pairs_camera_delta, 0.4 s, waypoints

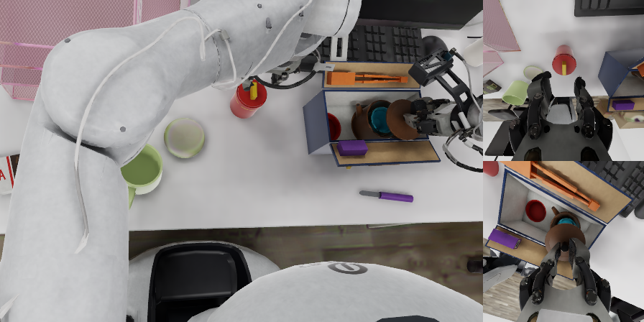R 328 -87 836, -42 -13 90, 82 -48 31, 15. L 35 -151 787, -24 20 95, 97 5 23, 40. Camera 851, 24 -21 -95

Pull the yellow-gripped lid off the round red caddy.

R: position x=-15 y=-13 z=+22 rotation rx=-0.2 ry=+0.2 rz=-0.2 grip=-15 | L: position x=-7 y=+9 z=+32 rotation rx=-0.2 ry=-0.3 rz=-0.2 grip=-1
